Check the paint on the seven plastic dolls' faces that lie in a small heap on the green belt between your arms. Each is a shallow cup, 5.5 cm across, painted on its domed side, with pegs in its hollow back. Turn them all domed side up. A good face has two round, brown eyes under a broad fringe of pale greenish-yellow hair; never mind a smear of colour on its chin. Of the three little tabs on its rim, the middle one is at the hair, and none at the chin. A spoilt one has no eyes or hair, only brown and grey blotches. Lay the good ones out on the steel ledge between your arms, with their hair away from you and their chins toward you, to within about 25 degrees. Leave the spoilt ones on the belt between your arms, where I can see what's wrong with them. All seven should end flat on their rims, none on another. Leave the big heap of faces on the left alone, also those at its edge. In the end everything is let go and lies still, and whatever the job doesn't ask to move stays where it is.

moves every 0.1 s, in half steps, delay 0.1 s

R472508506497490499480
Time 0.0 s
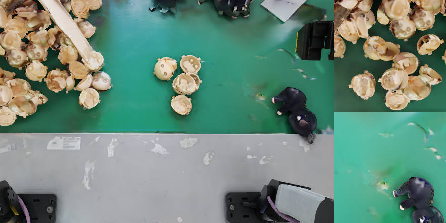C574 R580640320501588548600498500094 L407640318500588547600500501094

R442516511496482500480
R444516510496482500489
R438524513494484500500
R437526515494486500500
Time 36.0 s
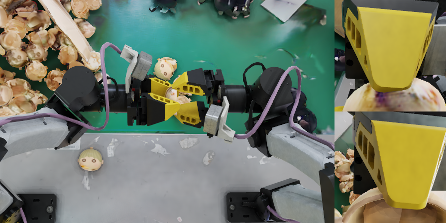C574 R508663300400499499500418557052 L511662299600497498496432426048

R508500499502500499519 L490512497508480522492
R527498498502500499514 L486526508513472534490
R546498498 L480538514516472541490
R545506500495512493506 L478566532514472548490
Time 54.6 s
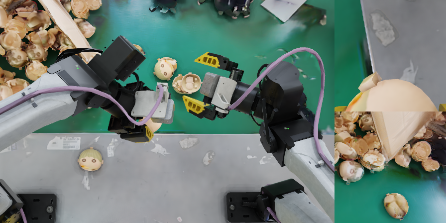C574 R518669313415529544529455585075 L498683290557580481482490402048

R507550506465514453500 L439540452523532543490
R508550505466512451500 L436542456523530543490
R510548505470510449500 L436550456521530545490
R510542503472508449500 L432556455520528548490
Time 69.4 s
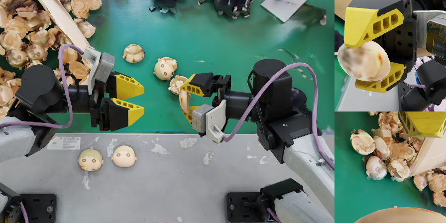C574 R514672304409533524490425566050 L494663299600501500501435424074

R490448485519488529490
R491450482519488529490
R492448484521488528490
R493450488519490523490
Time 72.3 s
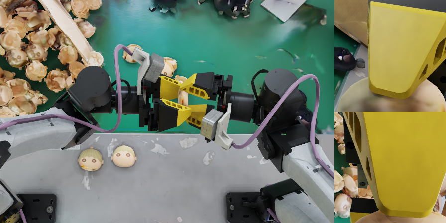C574 R512664301403513519500417556050 L517663299600500500500433426078

L498494507
L498496505
L497496503
L497496503499498498492
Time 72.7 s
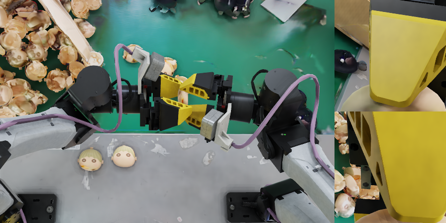C574 R512664301403513519500417556050 L517663299600500501501433426078

L497496503499498498492
L498496501499500498464
L498496501499500498468
L499498498499500498483
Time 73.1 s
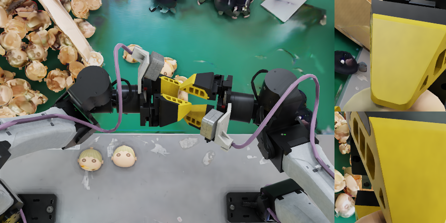C574 R512664301403513519500417556050 L517663300600500502501432426053

L499498498499500498491
R502498499500500500520 L492504497503502514492
R506498498500502500520 L485512493505504530492
R526494495502500499515 L476526488507508542490
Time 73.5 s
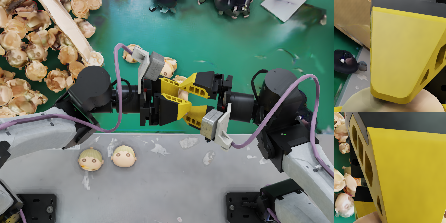C574 R512664301403513519500418557062 L517664299600502502503432427049

R543492488 L466532489510510550490
R542496493492508495500 L460558490508512555490
R529504493480514493500 L454580485504512561490
R518512502468520489500 L451588482502514563490
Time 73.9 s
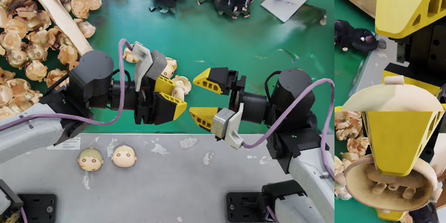C574 R518665302404515525502419558069 L513665300598521501514438422048

R516512515465526487500 L447584479502514561490
R517512523463532486500 L445574484505514560490
R518514525462536484500 L444572487507512559490
R519514527462536484500 L443572490505512560490
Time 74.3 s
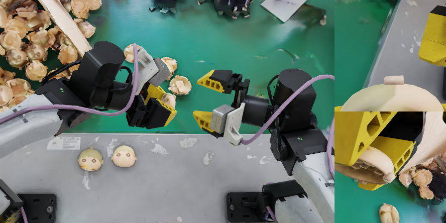C574 R521668303409526532505429571069 L508675299588547497526446420048

R519514527462538484500 L441578490504512561490
R516514526462536484500 L439584491502512563490
R516516526462538484500 L436586490502512563490
R517516528462538484500 L439580491502514563490
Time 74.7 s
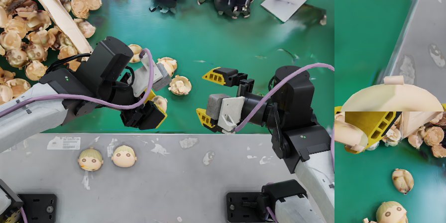C574 R524672306418540541512443581069 L502684300573568497536458417048

R517516528462538484500 L440574493502514561490
R517516528462538484500 L440570495502514561490
R517514528462540484500 L441568492502514561490
R518514525465540486500 L440568493502514561490
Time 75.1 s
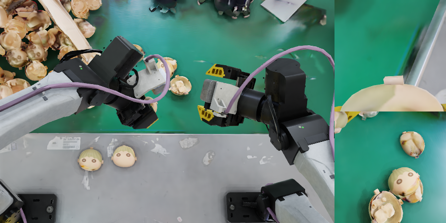C574 R527676310430556544523458588069 L496694303553585498543472414048

R518512525465540486500 L440566495502514561490
R518512525465540486500 L438562500502514561490
R516512526465538486500 L439560504500512562490
R516510526466538485500 L441554507500512562490
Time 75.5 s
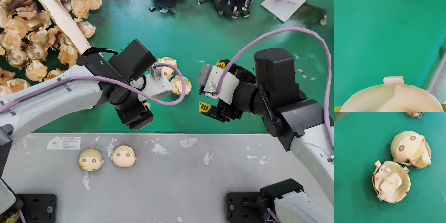C574 R529681313443570544536473589069 L491704305529596500545486411048

R515510522469536486500 L443548507498512558490
R510504515477528490500 L447536501497510548490
R509502514479524491500 L453530490496508534490
R507498512482522492500 L463526482494508524490
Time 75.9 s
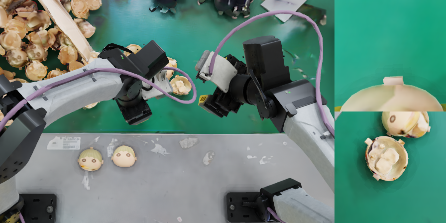C574 R532684316456581539548484586069 L488711310508600503544499410048

R503496514485520493500 L470526477492506518490
R502496512487518494500 L473532474489506517490
R499492509492512497500 L472530472489506515490
R500494511490514495500 L472522472488506513490
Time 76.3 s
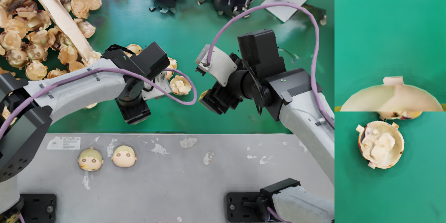C574 R534686317463586535555490583069 L487713311505600504543502410048

R499494513489516493500 L472516472488504513490
R500496517486518492500 L474514471488504513490
R499496515487516494500 L474514471488504513490
R500494511492512497500 L472514472488504513490
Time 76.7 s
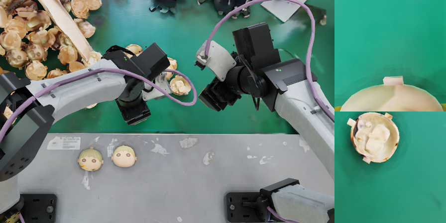C574 R534687319468589531561494579069 L487714311505600504543502410048

R496490506497506497500 L475514473489504511490
R495488504 L478510476491504510490
R494486507 L485506484494502507490
R492486507 L495500491
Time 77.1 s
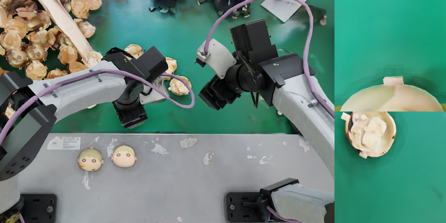C574 R535688319471591529564496577069 L484716308501600501541500409048

R490484508
R492488507
R495494504
hold
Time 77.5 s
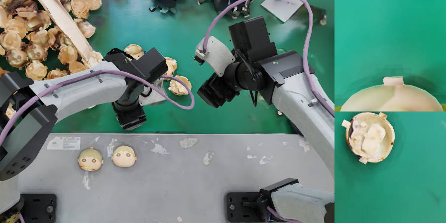C574 R534686320471591530564495577069 L483716307499600500541500409048

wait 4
L503506501
L503514501
L503516503
L504516505
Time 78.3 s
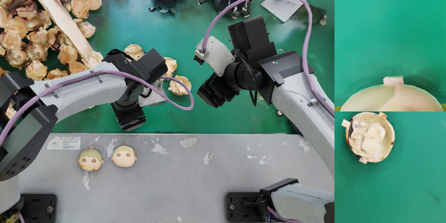C574 R534687320471591530564495577069 L483717307499600499541500409048

L504512505
L504506505
L504500505501500497522
L504496505502500499522
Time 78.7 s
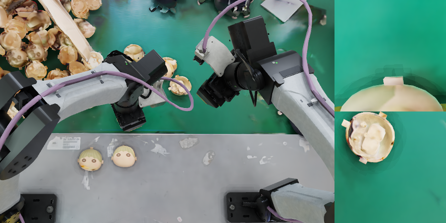C574 R534687320471591530564495577069 L483718307499600499541500409051

L504480505502500499515
L504466499
L504448499
L506432500
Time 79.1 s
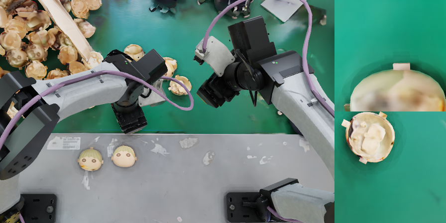C574 R534687320471591530564495577069 L482717307497600500541501409068

R484506508490498491506 L501410502507486489500
R465514515482494481506 L491394504513474484500
R458524518476494477500 L467394497514466482500
R467532510475496473500 L446410488513462484500
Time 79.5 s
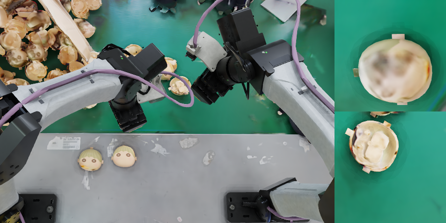C574 R529687322474593526561495579075 L482707307501600503545502411068

R485532499476500475500 L435434486508464488500
R487530499475500473500 L429448486509462490500
R485530499475498473500 L427452487510464488500
R485530499477498474500 L429456488512466487500
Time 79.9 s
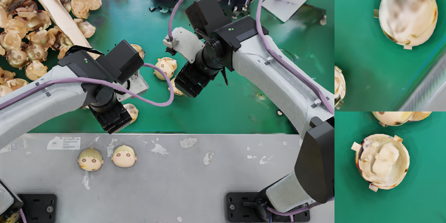C574 R523691326484598515558497581075 L472697303505600508558503419068

R487534494475498473500 L429456493514466486500
R490536491474498471500 L426460490514466486500
R493534492474498471500 L428466491513466489500
R504528488479500478500 L426468490515466488500
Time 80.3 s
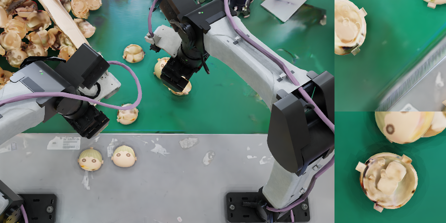C574 R517695328494600506555499583075 L460691300509599514571504429068

R516516481485500484500 L424470490515466488500
R522506479489502489500 L425474488513468489500
R520504484493502492500 L423474488513468489500
R516502485493502494500 L427478487513470489500
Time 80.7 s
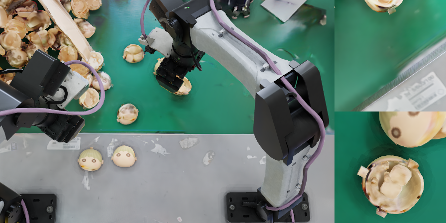C574 R516698328499600501555500584075 L447688297511597522582504442068

R515502488493502494500 L430480486511474489500
R513502489496502495500 L455484489507484491500
R511502494 L465486492507488491500
R507502495 L471492492505492492500
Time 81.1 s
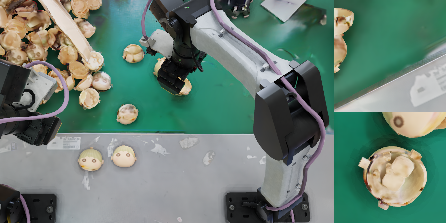C574 R517698327501600499555500584075 L436685295510595528590504456068

R505504496 L469492492507490491500
R503504497 L474488495508494493500
R503502497 L482488496508496493500
L487490499506496493500
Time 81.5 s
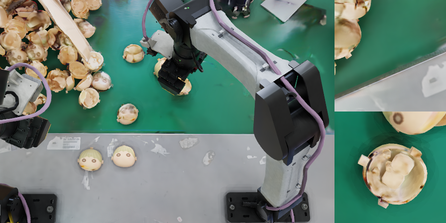C574 R518698326502600498555500583075 L430685294510595531593502462068

L487492499506496493500
L487492499506496493500
L487490499508496493500
L492490501509498495500
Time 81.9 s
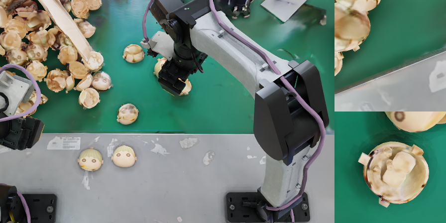C574 R518698326502600498555501583075 L427684293510594532594501466068

L497490503507500495500
L501492504505502496500
L502492506505502496500
L503492507505502496500
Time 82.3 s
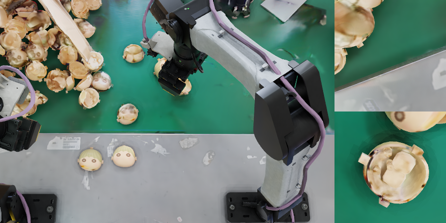C574 R518698326502600498555501583075 L426684292511594532594501466068

L503492507505500496500
L503492507505500496500
L503492507506500498500
L503492507
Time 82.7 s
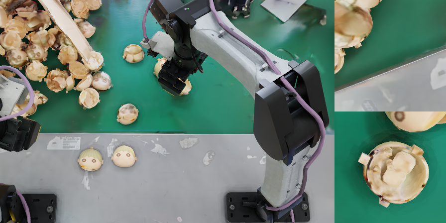C574 R518698326502600498555501583075 L426684292512594532594500466068

L500494506
L500496506
L502496506
L501498504
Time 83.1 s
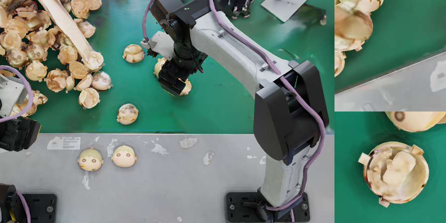C574 R518698326502600498555501583075 L427684293512593534594500466068

hold
hold
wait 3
R503528501496500501500 L518492504507510491507
R504556500495500504500 L541484506517522483507
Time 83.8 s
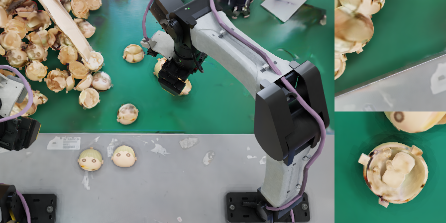C574 R518698326502600498555500583075 L427683293513593535594500466070

R506580500493500505500 L559478508524532474500
R503592503494502507500 L571480507527540470500
R497588508497500508500 L575484506525542469500
R491588505496498506500 L577482507525544469500
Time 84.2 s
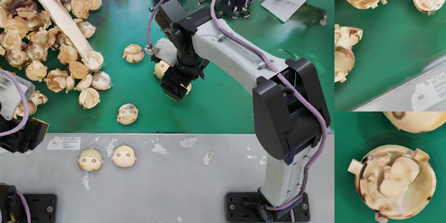C574 R520706325501600497557502582075 L434679294527585544589495454075

R491574504495498504500 L578480509527544469500
R491562504495498504500 L578478509528544468500
R493544503 L580476508530546467500
R495536498494498502500 L580472508532546466500
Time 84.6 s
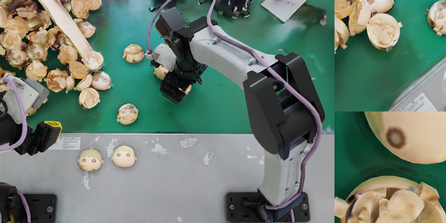C574 R519714326499600498557502582075 L444677295548574547577490437075

R498532494494498500500 L580470508534546466500
R500530494491498499500 L580468508534544466500
R501528491491498499500 L580464508536544465500
R499526492491498499500 L578462509536544465500
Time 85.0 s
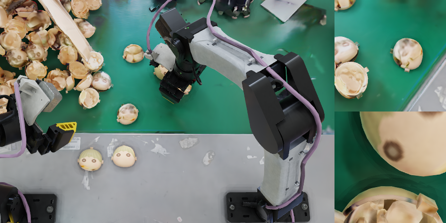C574 R519715326498600499557502582075 L454674296567560544561489422075

R500522494493498498500 L578462509536544465500
R499512498 L577464507536544465500
R498502501498498501464 L577462505536544465500
R499498503501498502464 L575458506538544464500
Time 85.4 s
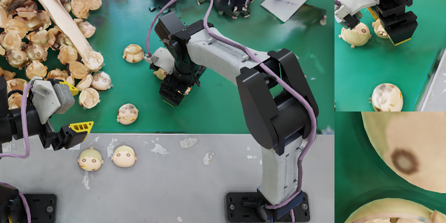C574 R519718325499600495556504582067 L465671297583543536543493410075

R499496503501500502481 L575456506537544462500
R499494503500500500489 L574456502539542462500
R500494504500500500489 L551460498532532471500
R500478504502500499489 L544458496530528472500
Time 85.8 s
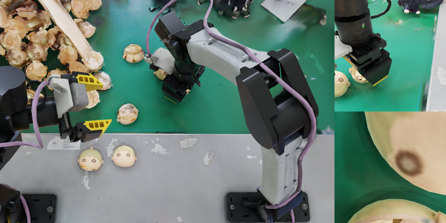C574 R519718325499600495556505583051 L476670299594527523524499403075

R501466502 L541454495530526472500
R502458499 L543468495527528475500
R504462499 L529480491519520482500
R503462497501506504490 L522478492520518484500
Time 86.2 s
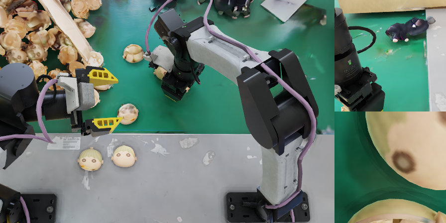C574 R518717326499600495556505583051 L483666300598514514513507401075

R501462497505510507490 L522480490518516485500
R499458498506512511490 L522490490512516487500
R499456498507514512490 L520492490510516488500
R500460496507516512490 L518490491512514487500
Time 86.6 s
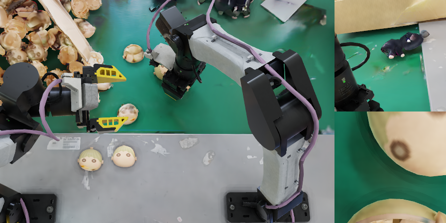C574 R518714326497600495557506582051 L486664300599507508507513401075

R499466496507516512490 L518490491513514489500
R499470496507516512490 L516490492511512489500
R497474499508512510490 L510488492508510493500
R498476501507510506490 L506490493506506493500
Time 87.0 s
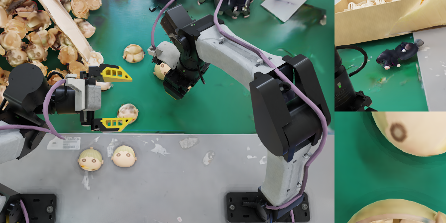C574 R519712325492600496561508579051 L488664300600502503502517401075

R496478501506506504490 L505490496505504496500
R496478501506506504490 L503494497
R498478501506504504490 L503498497
R498478501506504504490
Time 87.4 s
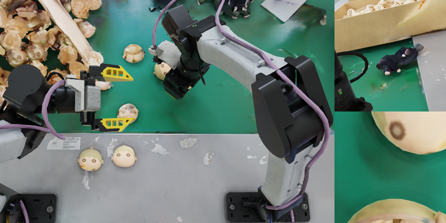C574 R519711325491600497563508578051 L489663299600501502501519402075

R498482501505504502490
R498488501
hold
hold
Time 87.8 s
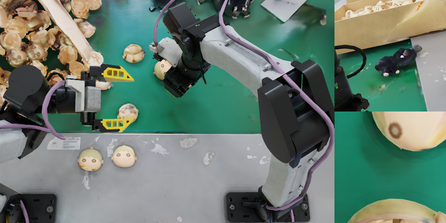C574 R518708325489599500564507576051 L489663299600500501501520402075

hold
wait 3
R498488494502512512490
R496474489504524522490
R489458483506532534490
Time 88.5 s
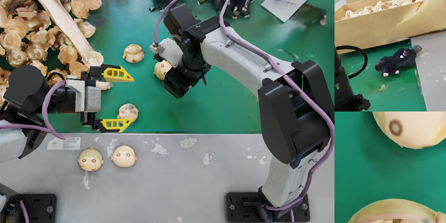C574 R519709324488599500566508575051 L489663299600500501500520402075

R483446489511538541490
R478446491511540545490
R476452492507540547490
R472454493503538548490
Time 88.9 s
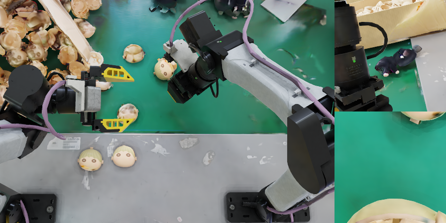C574 R519702319472596507576518563051 L489663299600500501500520402075

R472452493502536551490
R471450492502534551490
R471446492501534553490
R470444494500532556490
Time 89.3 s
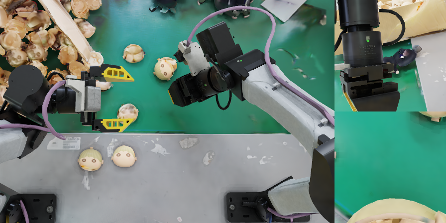C574 R517696315455588514581534548051 L489663299600500501500520402075

R470444494498530556490
R470442494498526558490
R470440494497522559490
R470438494495520562490
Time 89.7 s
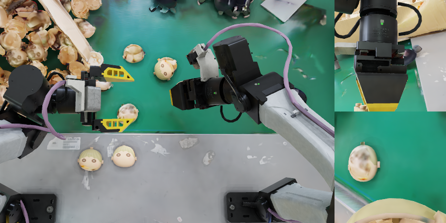C574 R515690311437575521577555534051 L489663299600500501500520402075

R470434494495516562490
R471432492494512562490
R471428492494508562490
R473426491492504563490
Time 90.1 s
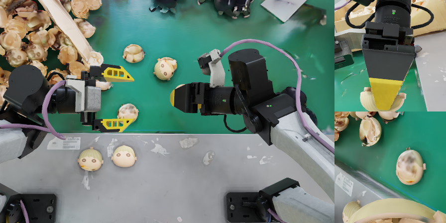C574 R513684307422558524562575522051 L489663299600500501500520402075

R474426488492498563490
R476424488492492563490
R475422486492488563490
R480432493498488546490
